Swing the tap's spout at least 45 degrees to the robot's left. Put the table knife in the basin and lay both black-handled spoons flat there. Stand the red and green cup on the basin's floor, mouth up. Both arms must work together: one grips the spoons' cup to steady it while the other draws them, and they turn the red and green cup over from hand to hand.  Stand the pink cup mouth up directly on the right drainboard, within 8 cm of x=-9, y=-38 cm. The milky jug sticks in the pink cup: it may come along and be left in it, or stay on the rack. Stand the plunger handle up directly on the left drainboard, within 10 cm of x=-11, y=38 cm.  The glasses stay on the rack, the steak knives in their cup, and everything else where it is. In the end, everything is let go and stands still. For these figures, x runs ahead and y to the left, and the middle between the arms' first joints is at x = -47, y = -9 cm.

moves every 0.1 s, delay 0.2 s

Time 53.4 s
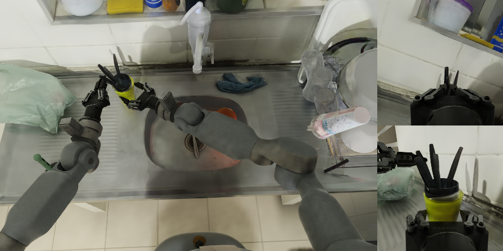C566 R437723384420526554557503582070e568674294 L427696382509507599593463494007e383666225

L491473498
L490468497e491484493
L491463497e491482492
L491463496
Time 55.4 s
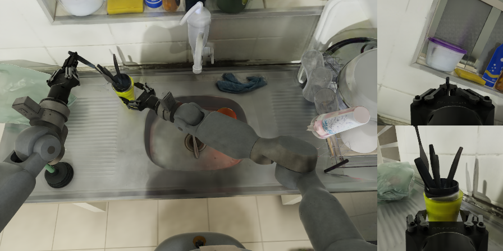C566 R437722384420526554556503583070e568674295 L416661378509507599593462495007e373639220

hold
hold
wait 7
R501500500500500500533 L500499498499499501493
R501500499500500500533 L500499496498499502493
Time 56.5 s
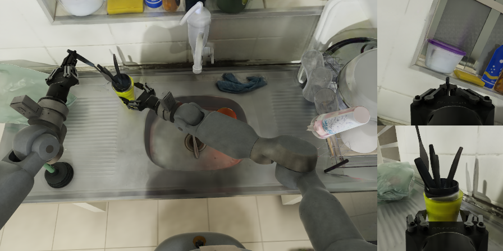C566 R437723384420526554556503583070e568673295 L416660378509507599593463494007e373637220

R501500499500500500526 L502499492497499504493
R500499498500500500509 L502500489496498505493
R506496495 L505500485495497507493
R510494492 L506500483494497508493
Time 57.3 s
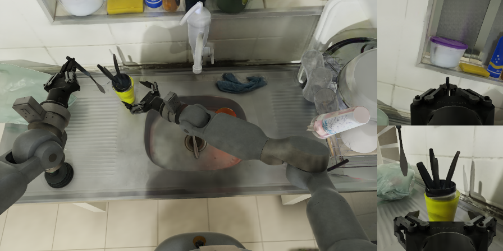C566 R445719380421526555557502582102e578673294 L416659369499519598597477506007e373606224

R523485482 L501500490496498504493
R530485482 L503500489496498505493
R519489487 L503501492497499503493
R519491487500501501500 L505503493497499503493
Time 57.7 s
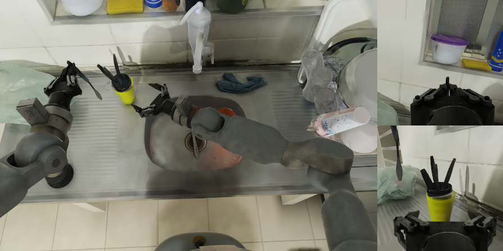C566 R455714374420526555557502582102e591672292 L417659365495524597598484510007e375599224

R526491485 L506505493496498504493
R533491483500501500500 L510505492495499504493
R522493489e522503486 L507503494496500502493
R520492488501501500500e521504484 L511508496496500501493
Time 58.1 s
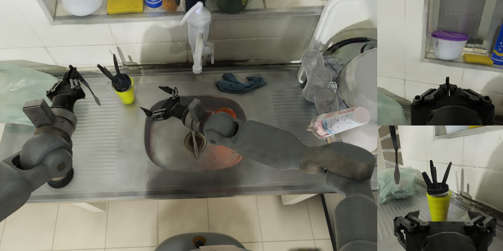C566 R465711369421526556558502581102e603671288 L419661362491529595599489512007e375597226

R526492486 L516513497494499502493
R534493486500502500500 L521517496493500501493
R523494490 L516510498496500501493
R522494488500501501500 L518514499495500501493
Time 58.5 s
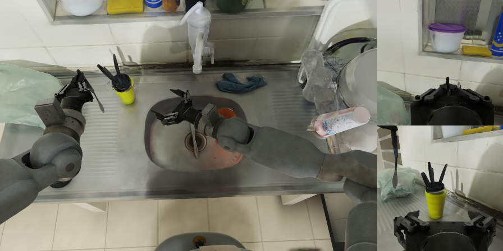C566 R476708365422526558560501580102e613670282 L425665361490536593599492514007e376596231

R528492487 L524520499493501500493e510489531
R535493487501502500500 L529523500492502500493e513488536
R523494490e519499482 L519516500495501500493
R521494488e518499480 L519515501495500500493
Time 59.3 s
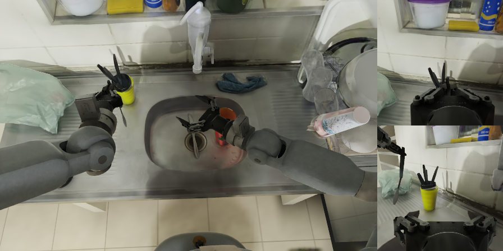C566 R498703356425525561563500578102e631665268 L443679360491552585599495514007e386588253

R525493489501501500500 L524520502493500500493
R531494488 L529523502492501501493
R519495490 L518515502495501501493
R514496493500501501500e509497485 L518515502495501500493e512505520
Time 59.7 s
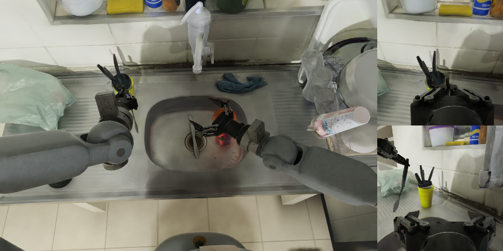C566 R508701352426525562564500577102e638660261 L452687360491560580599496514007e393587265

R513496493e508497485 L523521500493500500493e516507525
R516497493 L529523501492500500493
R510497496 L519514502495500500493
R505498497 L518515502496500500493
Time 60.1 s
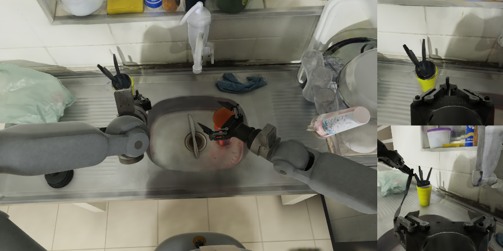C566 R514700349426524563565500576102e642658256 L462695360492567574599497513007e400588274

R503498497 L523521501493500500493
R504498498 L529524501492501500493
R502499499 L517513504496500500493
R501499499 L516516502495500500493
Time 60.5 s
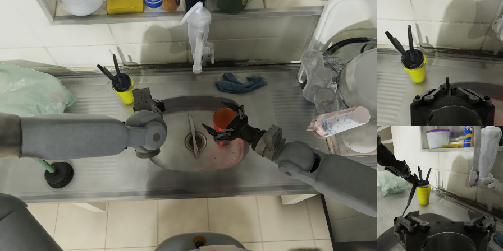C566 R516699349426524563565500576102e644656254 L471702360492573568599498513007e407591283

L521523501493500500493e513520518
R502499499 L527527502492500500493e515526521
L515517502495499499493
L512518504495499499493
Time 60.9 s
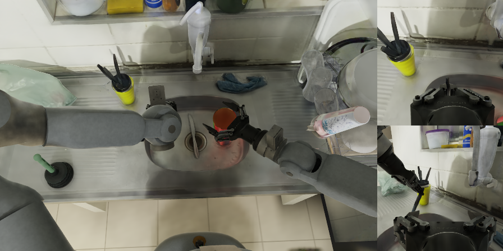C566 R516699349426524563565500576102e644655253 L479710360492579561599500513007e413596289

R501499499 L513527503492499499493
R501499499 L517534503491499499493e512533515
R502500499 L513533506492498499493e507538512
R502500499 L510536505492497499493
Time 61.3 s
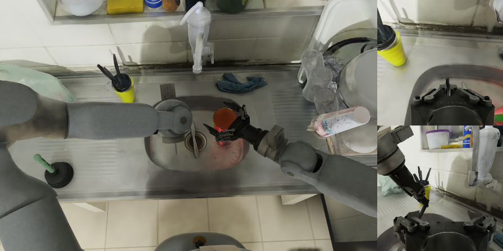C566 R517699348426524563565500576102e645655253 L485719361493585553599500513007e418604295

R502500499 L509536505492497499493
L506522504495498499493
R502499500 L503523505496499498493e502524503
R503499500 L506530505495499497493e502529503
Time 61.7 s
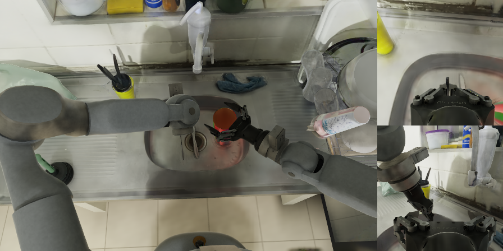C566 R517699348426524563565500576102e645654252 L488732361493590543599500516007e422615299

R503499500 L502532502494498498493
R502499499 L501526505497500495493
R503500499 L501526508499502491493
R503500499 L492530506499503487493
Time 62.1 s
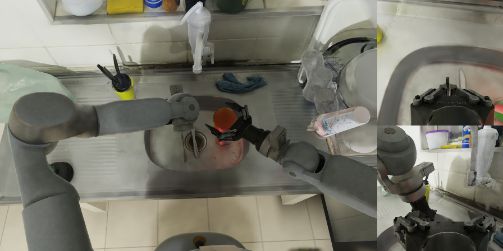C566 R518699348426524563565500576102e645654252 L492742363498592538599495515007e422624299

R504500500 L490527507500504484493
R503499500 L489528507501502483493
R503499500 L491529506501500483493e487512491
L492528504501498485493e494509495
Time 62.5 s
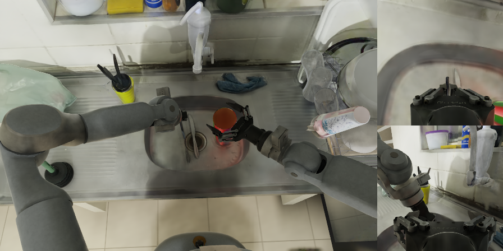C566 R519699348426524563565500576102e646653251 L491752367521590538596473510007e415630295

L491525505501497488493
L493519503500497491494
L493515501500498495494
L496506502501499498519e506495505
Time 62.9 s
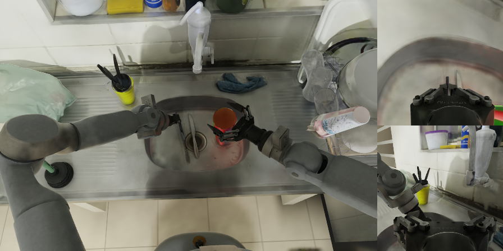C566 R520698348426524563565500576102e646653251 L490762368537584540589455511007e412634293

L497502500500499499519e507489507
L498499500500500500516
L499499499500500500505
L497496496
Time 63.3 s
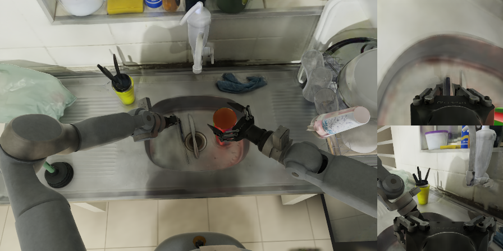C566 R520698348426524563565500576102e646653251 L488762368539583541587453512024e413634293

L495491495
L489482492501500501500e489480495
L487476487e485474492
L484472485502501504500
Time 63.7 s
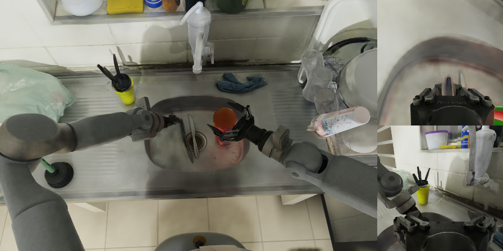C566 R520698348426524563565500576102e646653251 L487758367539582541588453512024e410630292

L483472483503501507500
L491479486502502505500
R496502501 L490479488504503507500
R492504503 L482477488507503513500
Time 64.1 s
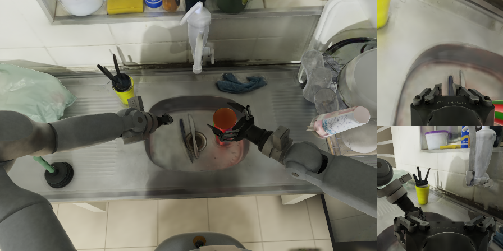C566 R520698348426524563565500576102e646653251 L481747362534583544591459509024e404619288

R493504503 L489483491505502508500
R486508506500500499500 L492483489505502508500
R478511511500499499500 L481479489508502514500
R469512513500498499500 L483473488509503515500
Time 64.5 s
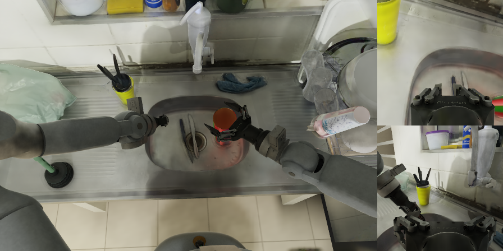C566 R516700349426524563565500576102e643656254 L474740360522583551596472503024e402611285

R469513515500498499500 L486477487508504514500
R475510512e480521514 L489484489505503510500e498489495
R475511512500498499500e479521513 L490483490506503509500e497491495
R472513514 L484480492508502510500
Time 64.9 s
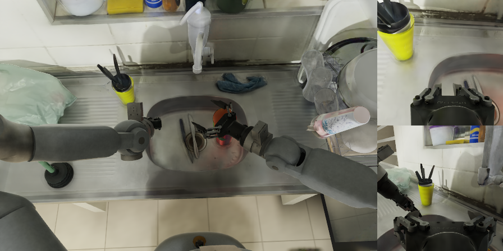C566 R504704353425525561563500578102e636664261 L468730356509580560600491497024e402604283

R475511512 L488484492506502508500
R475509512500499500500 L487485494507501505500
R471510514500498499500 L482480498510501503500
R474508512 L484485497508501502500
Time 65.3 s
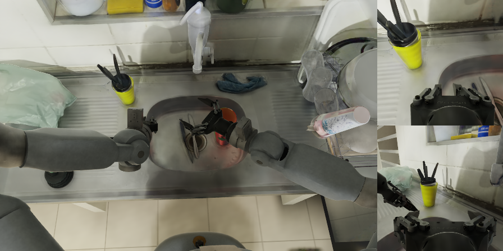C566 R494708358424525559561500579102e627670267 L462722355502572569600503494024e400600281

R474506512499499500500 L483486499509501499500
R471507513 L480482503512502496500
R473504511e475513511 L480487501509500496500
R473504511500499500500e474513510 L481486502510500495506
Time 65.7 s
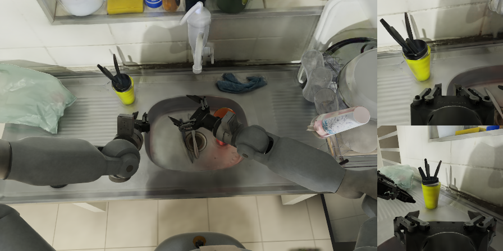C566 R483711362422526557560501580102e618674273 L455713356505560580600503492024e394600274

R470505514 L481481505513502494506e473514467
R473504511499499500500 L479488502510501496500e476516469
R474503512 L480487504510500495500
R474504513500499500500 L481485505511501494500
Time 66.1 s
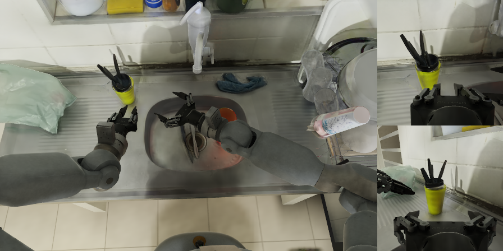C566 R471712366421525556558502581102e608679278 L448707358510547588599498490030e385604262

R472503510 L478488504510500495500e482519468
R485503507 L487494503505500498500e487517476
R488502506 L489495502504500498500
R488503507500499499500 L492491503506501498500
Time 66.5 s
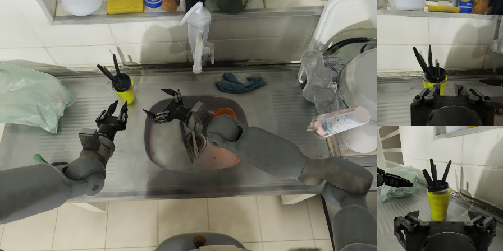C566 R462713369420525555557502582102e599680282 L442702359514534593599493488030e379609252

R486501506 L488494502505500498500
R490501506e488504502 L491497501504500498500e493514484
R492502504e490504500 L492497501503500498500e493515484
R494502503 L493499501502499499500
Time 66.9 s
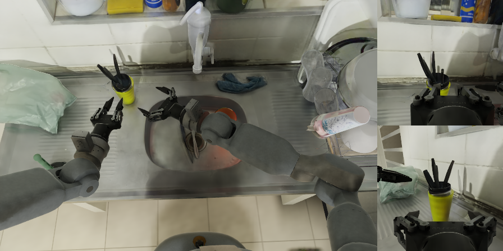C566 R458713371420526554556501583102e595680284 L440697361516526595599491486030e377613247

R494502503 L495497502503500499500
R493501503 L495497501e497508491
R492500503500500500500 L494497501502500499500e496509488
R494500503 L494498501
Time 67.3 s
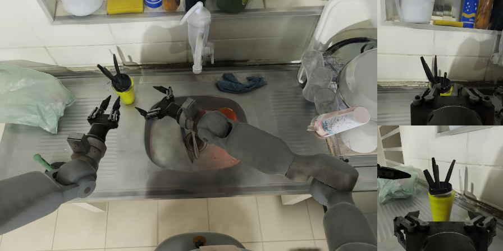C566 R456714372420526554557502582102e592681284 L438696361517523596598490485030e375616244

R497500503 L497500500
R499500502 L498501500
hold
hold
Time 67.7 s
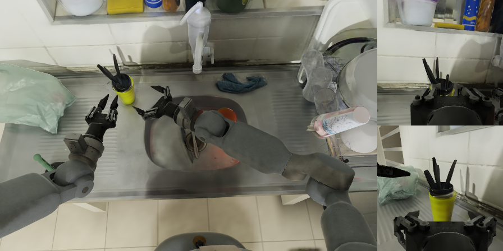C566 R454714373420526554557502582102e590681285 L437695361517522596598489485030e374617242

hold
R497501503 L500501503501500501500
R494503504 L501502506
R487507508500500500494 L503504511501501504500
R482511512500500500494 L503505515501502506500e504503515
R476514516499500500492 L503505520501502507500e506505518
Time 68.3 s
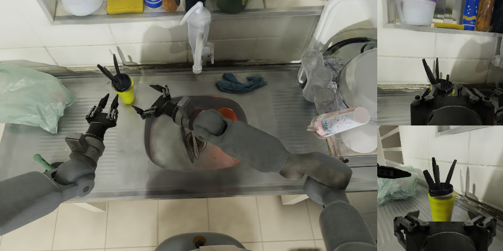C566 R452715375420525554557502582101e586681286 L437696364517521596598492485030e375617245

R474516519499500500495 L502507524501501508500
R476515518 L504505523502502508500
R481515517 L503505519501502507500
R488512513 L500505513501500505500
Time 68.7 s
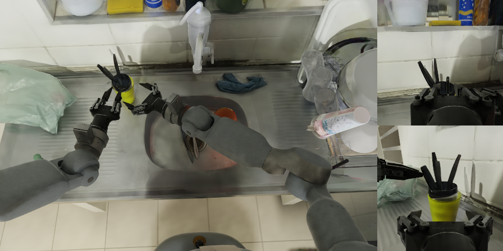C566 R441720381419525554556503583093e575681289 L439698372518520596598502482030e378618253

R492508509 L501503509501500504500e502506506
R497504505500500499492 L501503504500500502492e500506500
R499502501500500499492e498496504 L498500502500500500492
R500501501501500499484 L498500500500500500484
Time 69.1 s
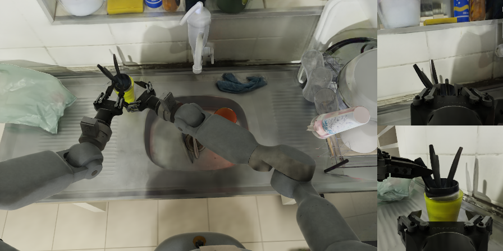C566 R437723384420526554556503583092e567679290 L440699376517521596598508481028e380619257

R501501500501500500484 L498501500500499500485
R501500501500500500484 L499501500500499500487
R501501500500500500484 L501501500499500500490
R501501500500500500484 L501500500500500500492
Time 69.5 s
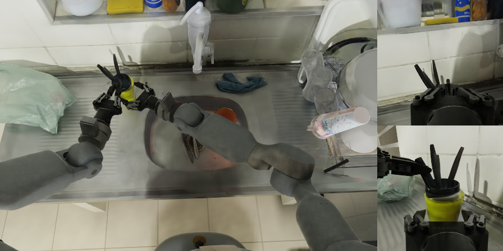C566 R437723384420526554556503583072e566679291 L439700376517520596598508482009e380619257

R501501500500500500484 L500500500500500500493
R501501500500500500492 L499501500500500500495
R501501500500500500492 L499501500500500500495
R501501500500500500492 L499498499
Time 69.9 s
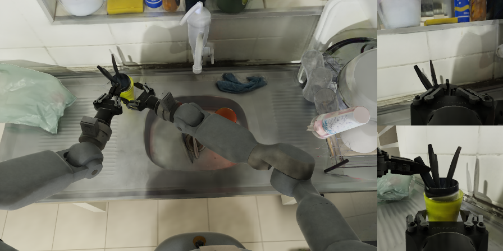C566 R437723384420525554556502583071e566679291 L440699376517520596598507481007e380619257

L499495498
L499488496
L499483495
L500474493
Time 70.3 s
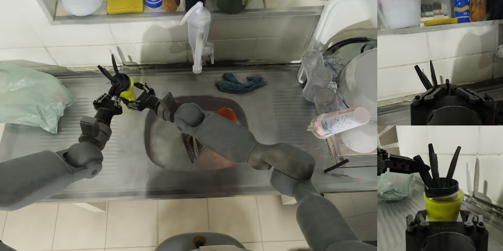C566 R437723384419525554556502583071e567679291 L440698375517521596598508481007e379618254

L501468492
Re501495505 L502463491
Re501494505 L504461491
L503470494
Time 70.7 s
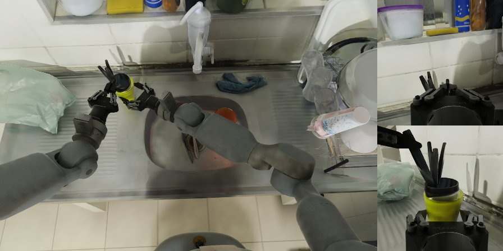C566 R437723384420525554556503583071e567678291 L439687372516521596598508482007e376617245

L504470494
L502471493
L502468494
L502480496
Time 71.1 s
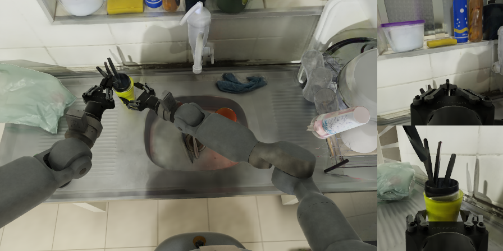C566 R437723384419525554556502583071e567677292 L439676370517521596598508481006e373617236

L503484497
L502485497
L502483497
Re501494504 L502486497
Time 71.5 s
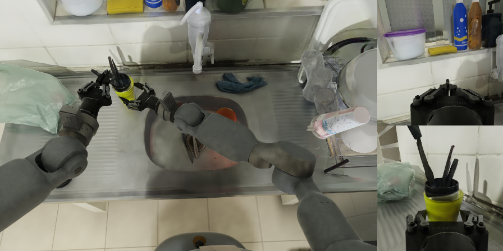C566 R437723384420525554556503583071e567677292 L439669368516521596598508482006e372619230

Re501494505 L502489497
L502490498
L502491498
L502490499
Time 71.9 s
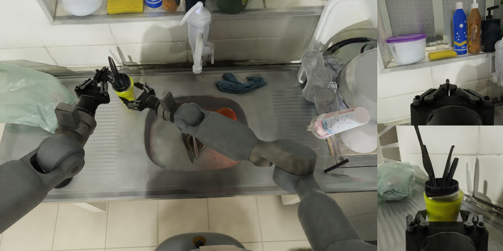C566 R437723384419525554556502583071e567676293 L439665367516521596598508482006e372620227

L502490498
L501492498
L501495499
L501497500
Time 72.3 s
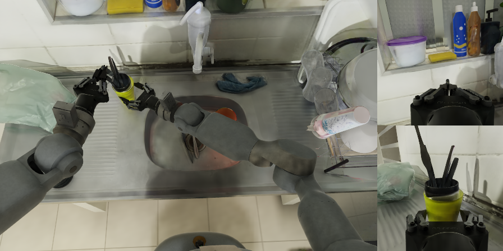C566 R437723384420525554556503583071e567676293 L439663367517521596598508482006e372621225

L502498500
L502498500
L502497500
L501498500
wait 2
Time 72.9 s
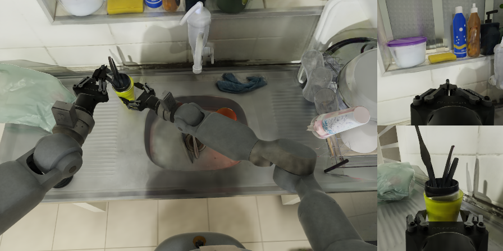C566 R437723384420525554556503583071e567676293 L440662367517521596598507481006e372621225

hold
R500500500500500500532 L500500498
R501500499500500500532 L500500497499499500494
R500496499500501501525 L501500494498498500494
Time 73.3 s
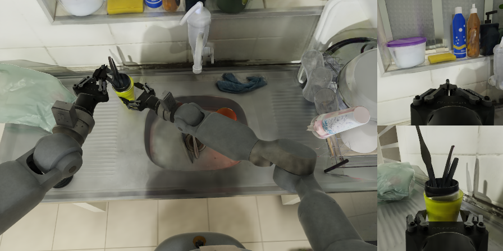C566 R437724384420526554556502583076e567676293 L440662367517520596598507481006e372621224

R498494499500500501509 L502498491498497499494
R502491495 L503498488498496499494
R508488493 L504498486498495499494
R517482489 L505498486498496498494
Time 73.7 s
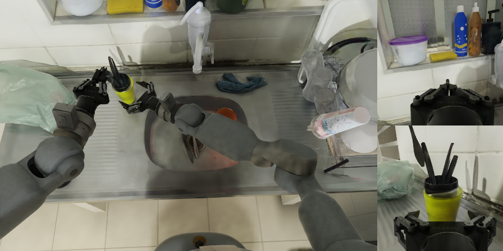C566 R439724383420527554556503583102e571676293 L440662363512523596599506486006e372622223

R521477483 L505499486498497498494
R516480486 L502499491498497499494
R515479485500500503500 L503499492498498500494
R520477484500501505500 L503498492499498500494
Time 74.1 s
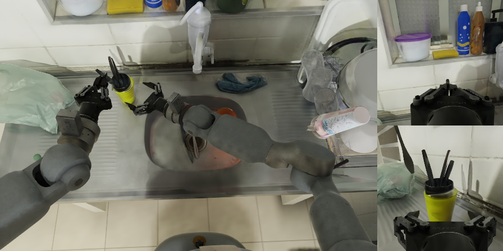C566 R447719379420527554557502582102e582676292 L441662358507526596600504491006e372622222

R525477485499502505500 L503499490499497499494
R526476487498503508500 L502500489498496499494
R526474489498504511500 L504499489498497499494
R523481492499504510500 L505498491498498499494
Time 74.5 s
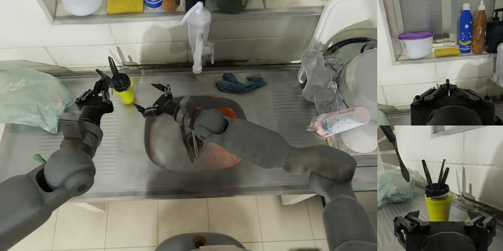C566 R457711374420522556559508580102e593677288 L441662355503528596600503496006e372622222

R523481494498505511500 L505502491497498499494
R526478494497506514500 L507505491496497499494
R522483496498505511500 L507504493497498500494
R523484496498505512500 L511511495494499500494
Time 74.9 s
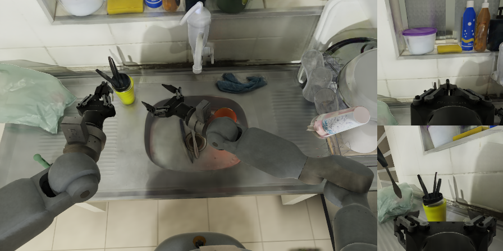C566 R468704372422512562563520575102e603679281 L442663351499532595600501501006e372621224

R527478496497507515500 L513521496490499499494
R523484497497506511500e511512478 L513516498493500500494
R519485496498504510500e508511479 L512520500492500500494
R522480497498505513500 L515529500488500500494
